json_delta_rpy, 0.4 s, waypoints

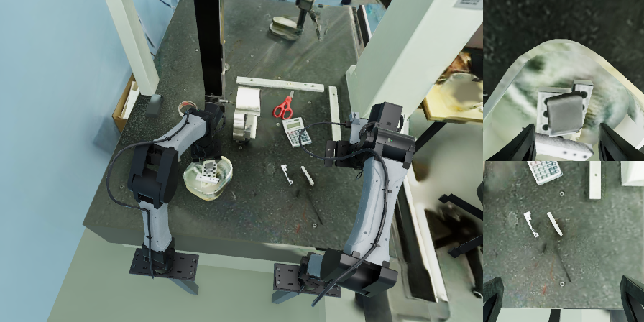R 278 -274 305, 46 2 -89, 1 -100 -2, 98. L 358 139 83, 3 -2 -100, 23 -97 3, 52. Camera -147 -13 932, 52 3 -85, 10 -99 2

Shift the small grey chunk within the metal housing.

{"left": {"position": {"x": -3.8, "y": 0.2, "z": -29.7}, "rotation": {"roll": -0.1, "pitch": 5.8, "yaw": 0.9}, "grip": 0.52}}
